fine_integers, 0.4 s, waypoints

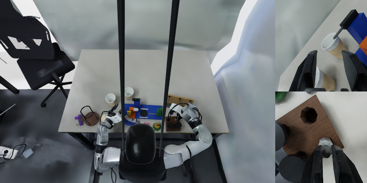R 279 -232 69, 8 23 -97, 90 -44 -3, 10. L 309 142 148, 89 -45 -12, -40 -61 -69, 35. Camera -117 3 1061, 51 3 -86, 3 -100 -2
27875,-23172,6860,-25260,-15603,-2870,971,30946,14201,14843,-18063,12821,-19422,3472

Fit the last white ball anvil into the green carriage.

28098,-22945,10571,-25224,-15605,-3046,0,27456,763,12780,-15519,16426,-23178,3606
